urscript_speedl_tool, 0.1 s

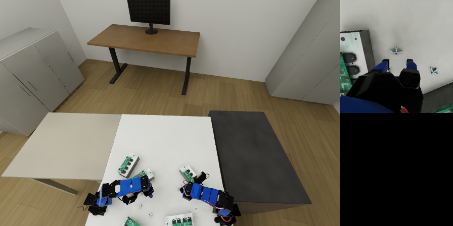R 89 840 145, -1 100 0, 59 0 -81, 34. L -99 830 151, 1 100 0, 51 0 -86, 35. Camera 876, 1 77 64, 100 -1 0

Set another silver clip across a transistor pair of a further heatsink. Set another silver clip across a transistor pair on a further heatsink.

speedl(in_tool([0.004, -0.006, 0.011, -0.03, 0.02, -0.02]), a=5) # right
rq_move(175) # right
speedl(in_tool([0.019, -0.003, 0.020, 0.00, 0.01, -0.03]), a=5) # left
rq_move(175) # left
